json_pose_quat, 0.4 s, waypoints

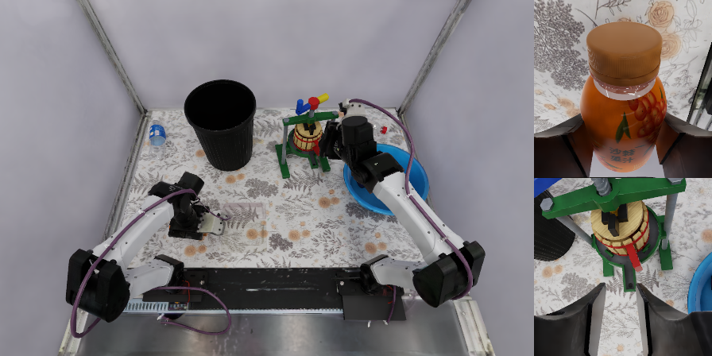R 351 -160 282, 86 21 -47, 11 -97 -22, 33. L 159 282 91, 4 -2 -100, -99 13 -4, 53. Camera -177 8 961, 51 1 -86, 1 -100 -1
{"right": {"position": [0.351, -0.160, 0.282], "rotation": [0.126, -0.856, 0.007, -0.501], "gripper": 0.033}, "left": {"position": [0.159, 0.282, 0.091], "rotation": [0.007, -0.659, 0.752, -0.022], "gripper": 0.053}}

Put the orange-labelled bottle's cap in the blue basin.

{"right": {"position": [0.317, -0.175, 0.270], "rotation": [0.193, -0.892, 0.077, -0.401], "gripper": 0.039}, "left": {"position": [0.157, 0.235, 0.152], "rotation": [0.016, -0.684, 0.719, -0.121], "gripper": 0.012}}
